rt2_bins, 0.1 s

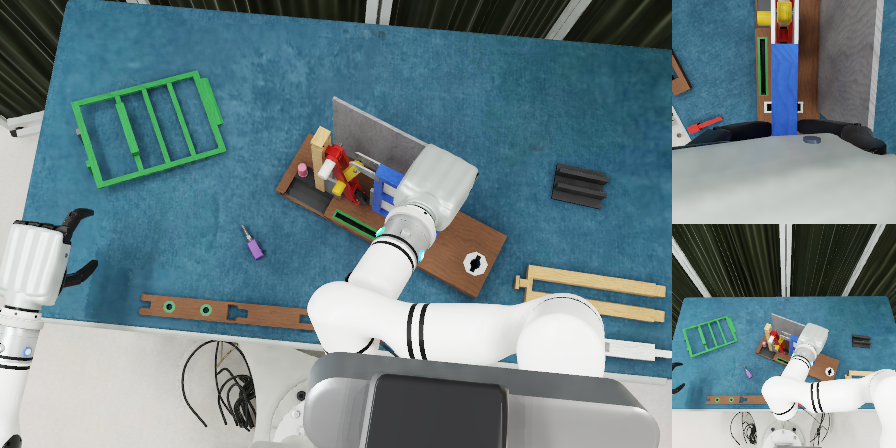R 447 -73 259, 9 18 -98, 92 -39 1, 18, tips -9 81 131, -8 123 137, -15 90 84, -33 89 79, -52 94 76. L 338 399 201, 52 -32 -79, 83 1 55, 72, tips -7 49 137, -7 138 145, 6 84 87, 23 85 82, 42 91 79. Camera 202 15 1118, 21 2 -98, 10 -99 0

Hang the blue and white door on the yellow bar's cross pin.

0 128 128 125 128 128 128 255 128 128 128 128 128 128 128 128 128 128 128 128 128 128 128 128 128 128 128 128 128 63 128 128 128 128 128 128 128 128 128 128 128 128 128 128 128
